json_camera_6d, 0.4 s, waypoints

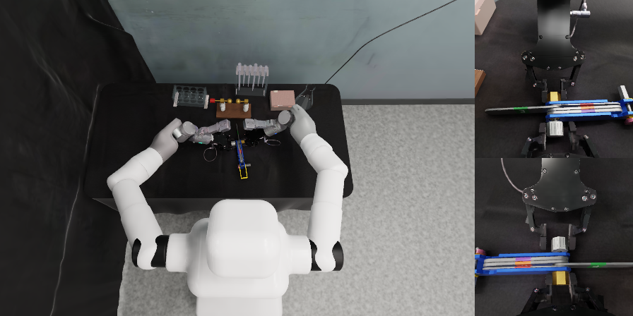R 35 -78 1321, -72 32 61, -14 -93 33, 21. L -28 -68 1315, 76 14 64, 14 92 -37, 32. Camera 1245, 1 -33 -94
{"right": {"position": [0.035, -0.078, 1.321], "rotation": [-0.680, -0.151, -0.718, -0.140, -0.934, 0.329], "gripper": 0.021}, "left": {"position": [-0.028, -0.068, 1.315], "rotation": [0.638, -0.372, -0.674, 0.141, 0.917, -0.373], "gripper": 0.032}}

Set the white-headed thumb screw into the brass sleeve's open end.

{"right": {"position": [0.035, -0.078, 1.321], "rotation": [-0.679, -0.151, -0.718, -0.139, -0.934, 0.329], "gripper": 0.000}, "left": {"position": [-0.028, -0.074, 1.315], "rotation": [0.598, -0.608, -0.522, 0.140, 0.721, -0.679], "gripper": 0.033}}
